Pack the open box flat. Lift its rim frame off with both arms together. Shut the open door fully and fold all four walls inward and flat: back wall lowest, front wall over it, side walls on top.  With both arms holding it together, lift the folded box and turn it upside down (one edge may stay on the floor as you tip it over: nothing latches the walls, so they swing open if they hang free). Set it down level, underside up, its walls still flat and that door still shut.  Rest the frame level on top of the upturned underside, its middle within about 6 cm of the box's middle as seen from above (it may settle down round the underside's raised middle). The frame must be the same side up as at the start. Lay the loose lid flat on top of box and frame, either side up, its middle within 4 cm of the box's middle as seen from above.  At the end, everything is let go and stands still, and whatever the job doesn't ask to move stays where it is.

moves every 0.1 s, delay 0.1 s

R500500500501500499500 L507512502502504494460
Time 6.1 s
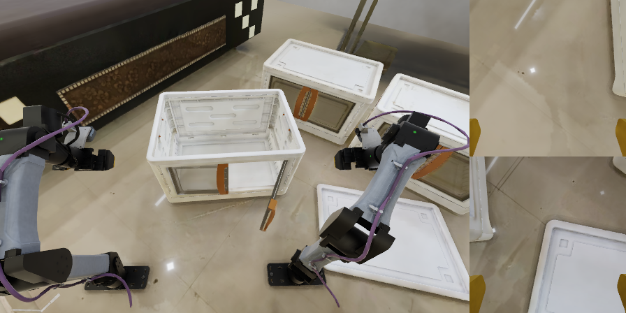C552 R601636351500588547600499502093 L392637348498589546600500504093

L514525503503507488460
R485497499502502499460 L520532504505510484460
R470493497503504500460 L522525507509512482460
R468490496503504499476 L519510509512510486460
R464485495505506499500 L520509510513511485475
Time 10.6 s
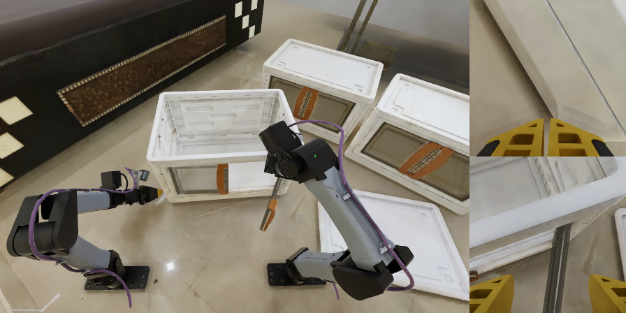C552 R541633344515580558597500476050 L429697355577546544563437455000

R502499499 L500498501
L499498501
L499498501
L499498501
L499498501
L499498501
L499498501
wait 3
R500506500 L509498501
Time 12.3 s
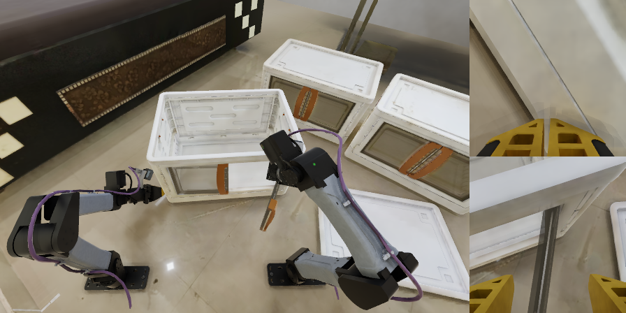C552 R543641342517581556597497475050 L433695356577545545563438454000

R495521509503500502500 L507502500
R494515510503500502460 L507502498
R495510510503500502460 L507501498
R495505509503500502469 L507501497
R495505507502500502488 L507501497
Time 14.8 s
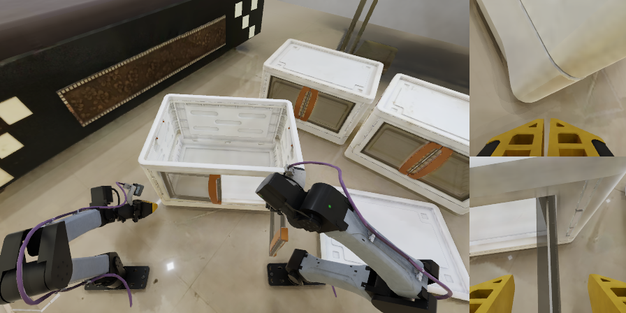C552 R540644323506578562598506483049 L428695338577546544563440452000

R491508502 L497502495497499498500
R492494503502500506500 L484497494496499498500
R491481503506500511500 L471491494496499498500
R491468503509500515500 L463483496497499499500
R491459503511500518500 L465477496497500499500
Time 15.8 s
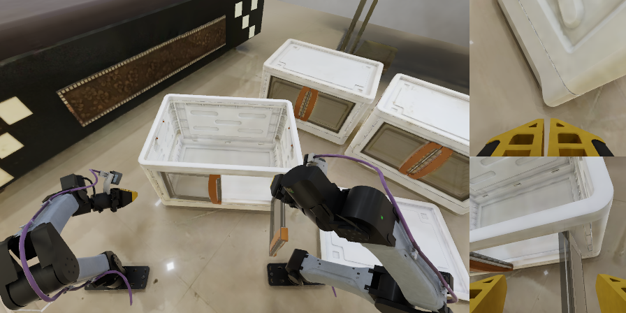C552 R541622323489565575593533485073 L411675344568550554574452452000

R492491514500496495500 L491477502489490503500
R492498517497494491500 L491477503489489503500
R493501520495492489500 L489474505490488505500
R495500525494492487500 L488463510493487508500
R490503520494491490500 L490471507495490506500
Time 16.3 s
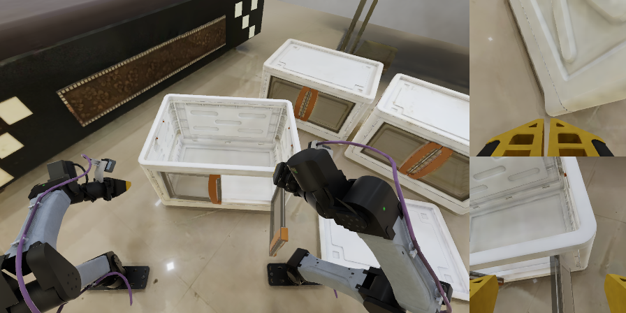C552 R545618330501567574597518483074 L409661349557557559582457462000

R489504520494489492500 L489472506494489506500
R491504522493489493500 L487473506492487507500
R495502526493490493500 L486464511493486509500
R490503522494490496500 L487474508494489507500
R488505523494489497500 L485478507493488507500
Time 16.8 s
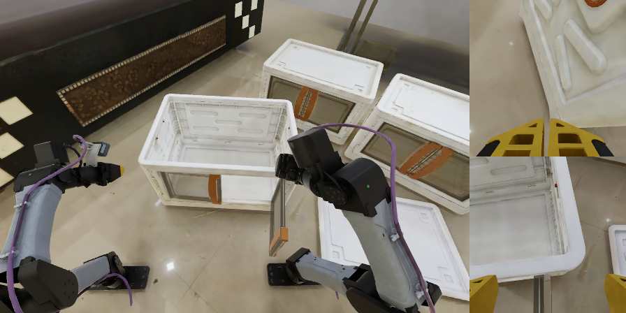C552 R547619336507572569599504486074 L408647353547560565588466468000

R490504524494489498500 L483480508491487507500
R494502528495489498500 L483470513492486509500
R491501523497490500500 L484478509494488507500
R490502524499489502500 L483481508493487508500
R490502527502489504500 L482481508492486508500
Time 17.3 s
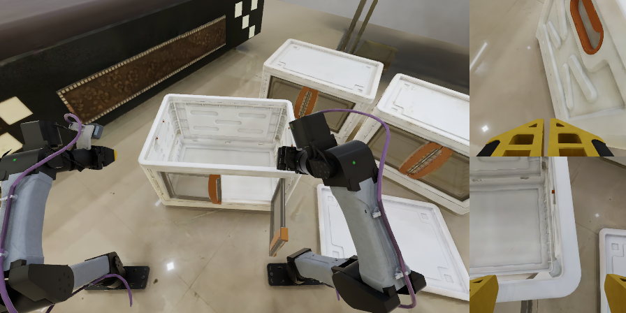C552 R549621342508577564600496492074 L405635357536564568593472477000

R493500533504489504500 L481470513493485510500
R489500530504490504500 L482479509494487508500
R488503533503489504500 L485482508493486509540
R490505537503489504500 L489483509492484510540
R493505538504489504500 L491477512493484512540
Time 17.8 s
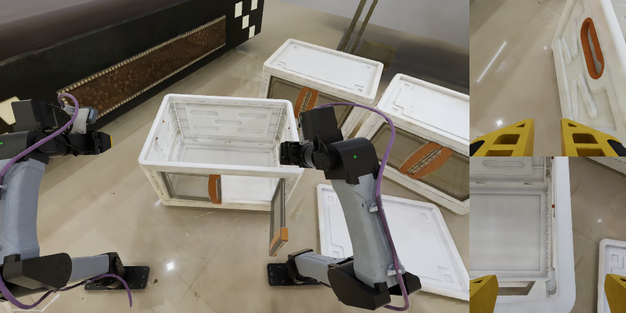C552 R552620348505575566600496496074 L405622362523567571597481486039

R494506543505488504500 L502485508495483512535
R494506546505486504500 L511499503494482512528
R492505541505488504500 L508509500493484509511
R489506535504487503500 L507510501495483509500
R487507529503488503500 L507511503497482509500
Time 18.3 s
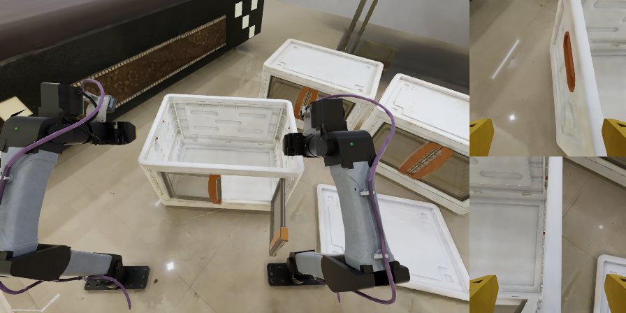C552 R555621358502574568600496502074 L416618364512570570599490492074

R488507525503490503500 L507510504498485508500
R488506520502493504500 L508512505498486507500
R487504515502495504500 L502515508498485508500
R487502513502496505500 L502516509497486508500
R487501511503497505500 L503515509498488508500
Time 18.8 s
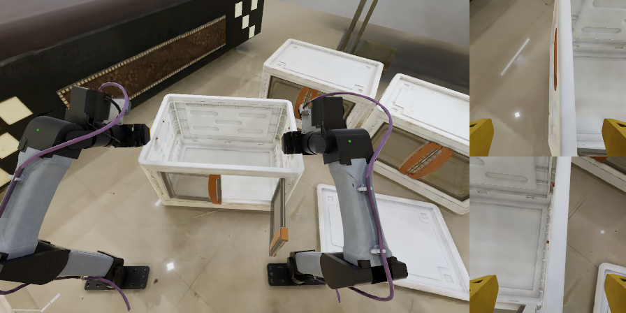C552 R554621360500573568600495506074 L428619363506571571600494497074

R489501511503497505500 L496512509498488507500
R489501511503497505500 L492512510498488506500
R488501511503497505500 L490513511498488505500
R488501511503497505500 L490515511497488505500
R488501511503497505500 L488511509498491506500
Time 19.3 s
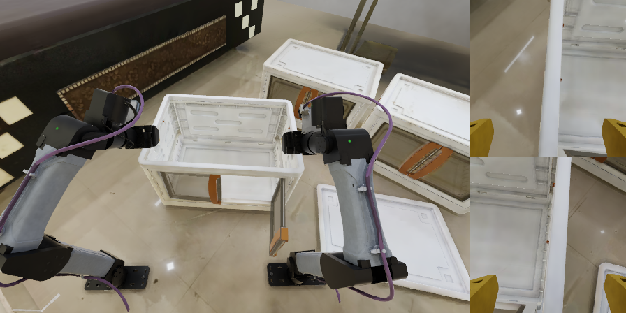C552 R554621360500573568600495506074 L431621364501571570600495503074

R488501511503497506500 L485507507499493506500
R488501511503497506500 L483504505499495506500
R490500510502497505500 L483503505499495506500
R490499510502497504500 L484502504499496506500
R490499510502497504500 L485502504499496506500
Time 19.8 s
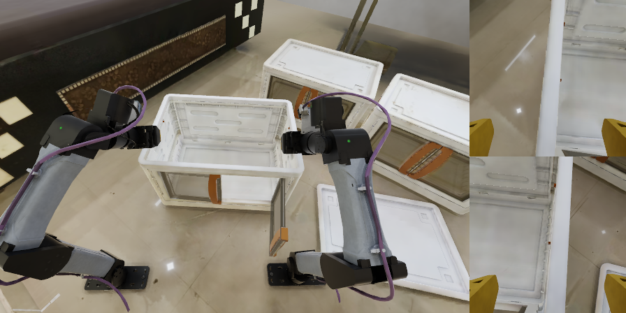C552 R554622360499573568600496506074 L431622364500572570600495504074

R491499509502497504500 L485502504499496506500
R491499510502497504500 L485502504499496506500
R491499510502497504500 L485502504499496506500
R491499509502497504500 L485502504499496506500
R491500509502497504500 L486502504499496506500
R491499510502497504500 L489502503500497505500
R491499510502497504500 L494501503500498503500
R491500510502497504500 L496500502
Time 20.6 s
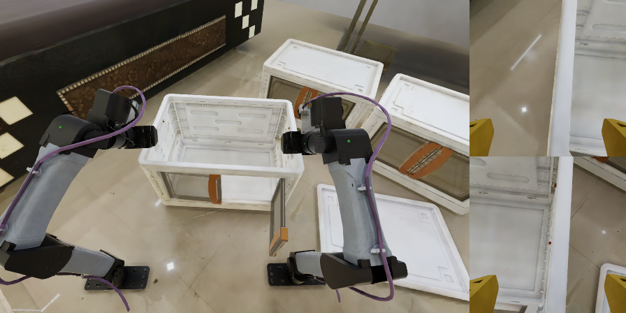C552 R554622360499573568600496506074 L428622364496572569600499506074

R491499510502497504500 L496500502
R491499510502497504500 L496501502
R491499510502497504500 L497500502
R491499509502497504500 L497500502
R491499510502497504500 L497500502
R492500509502498504500 L497500502
R493500509502498503500 L497500502
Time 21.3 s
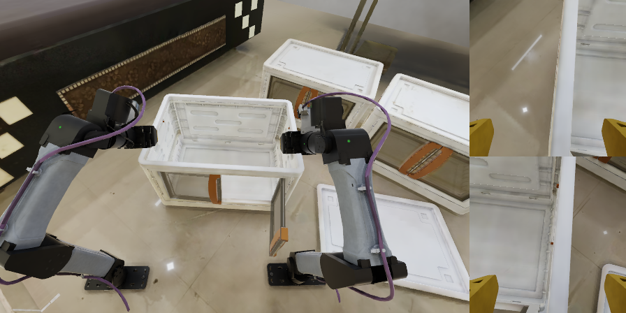C552 R553622360498573568600497507074 L428622364496572570600499506074

R493500509502498503500 L497501502
R493500508502498503500 L498501502
R494500508502498503500
R494501508502498503500
R494501508501498503500
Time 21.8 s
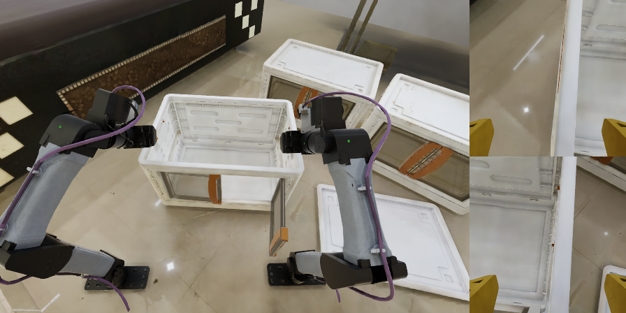C552 R553621360497572569600497507074 L427622365495572569600500507074

R494501508501499503500
R494502507
R494501507
R494501507
R495502507
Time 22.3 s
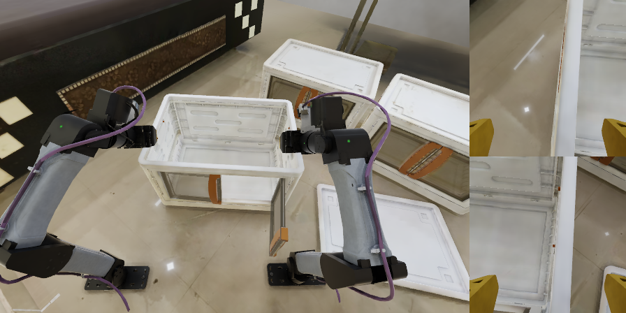C552 R553621360497572569600498507074 L427623365495572569600500507074

R495501507
R495502507
R495502507
R495501507
R495502507
R500509510501502502500 L503502508500501500500
R505517513501506502500 L506506516500503500500
R510524515501509502500 L509508522500504500500
R514523515503511501500 L513508526502506499500
R513517512505509501500 L516505527503507497500
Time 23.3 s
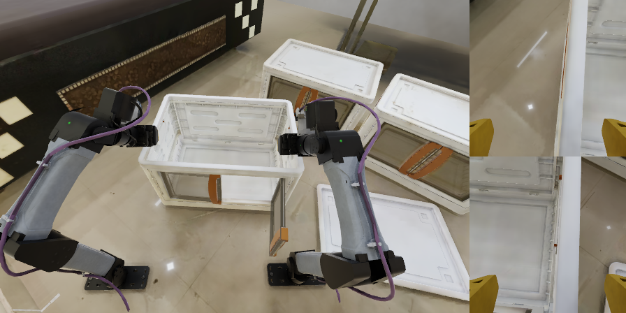C552 R553630363498576565600500503074 L427627369493574567600504507074

R512512510507508500500 L517504528504508496500
R509510508507506500500 L518505529503508496500
R507511508507504500500 L519505530503508496500
R506504507507504500500 L519506529503508496500
R506495506508504500500 L519505527504508495500
